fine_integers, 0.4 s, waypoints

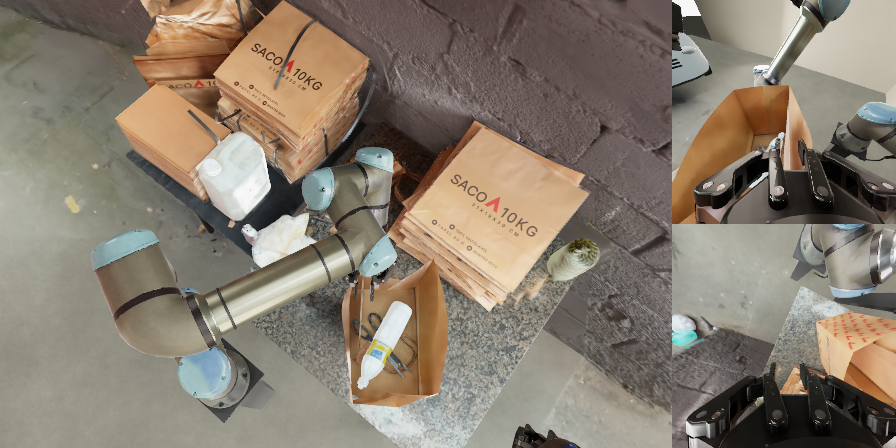R 332 -319 406, 32 13 -94, -38 92 0, 41. L 355 118 338, -59 -41 -69, -57 82 0, 31. Camera 102 -7 1499, 27 22 -94, 63 -78 0
33215,-31909,40622,-5483,27428,1003,4066,35524,11798,33828,7087,-22461,2967,3064

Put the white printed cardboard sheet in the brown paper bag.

33197,-31916,40633,-5491,27415,1003,4040,38382,15990,40465,7084,-22446,2954,3016
